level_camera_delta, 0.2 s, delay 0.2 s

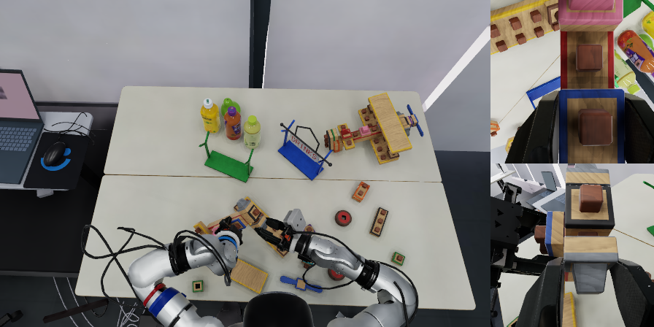R 29 823 230, -87 15 46, 48 35 80, 31. L -46 857 244, 11 71 69, -63 -49 60, 31. Camera 1048, -1 90 44, 100 2 0

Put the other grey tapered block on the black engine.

R497494503500500501485 L502503496498501500485
